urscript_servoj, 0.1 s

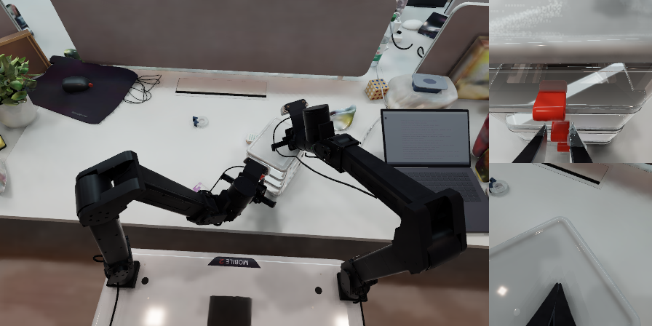R joints 25 83 59 -15 0 -1, 387 -127 168, 69 33 -64, 43 -90 0, 0. L joints -64 100 42 30 -32 -13, 276 -49 84, 79 -44 -44, -49 -87 -1, 15. Camera -164 -14 828, 55 1 -83, 5 -100 2
servoj([0.4319, 1.4426, 1.0223, -0.2535, -0.0016, -0.0215]) # right
rq_move(255) # right
servoj([-1.1243, 1.7536, 0.7290, 0.5313, -0.5641, -0.2254]) # left
rq_move(211) # left

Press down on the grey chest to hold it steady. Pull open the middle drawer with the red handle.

servoj([0.4308, 1.4529, 1.0176, -0.2572, 0.0055, -0.0168]) # right
servoj([-1.1242, 1.7583, 0.7318, 0.5229, -0.5536, -0.2286]) # left
rq_move(255) # left
